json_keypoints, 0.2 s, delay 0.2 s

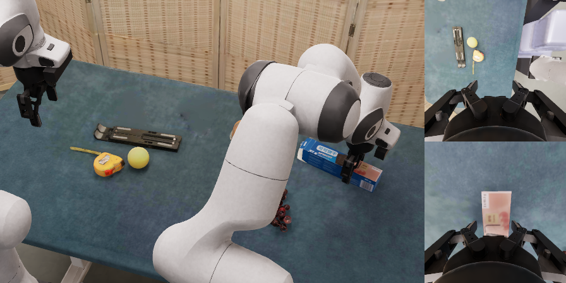R 594 -480 20, 0 0 -100, -95 32 0, 85. L 330 257 309, -2 -2 -100, -100 -5 2, 85. Camera -492 -363 1194, 67 18 -72, 26 -97 0
{"right": {"points": [593.7, -479.9, 139.8, 643.7, -497.2, 20.0, 544.4, -463.5, 19.6]}, "left": {"points": [332.1, 259.0, 429.0, 277.7, 253.9, 310.0, 382.5, 259.2, 308.1]}}

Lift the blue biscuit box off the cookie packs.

{"right": {"points": [593.8, -479.9, 139.8, 616.7, -488.0, 19.9, 571.4, -472.7, 19.7]}}
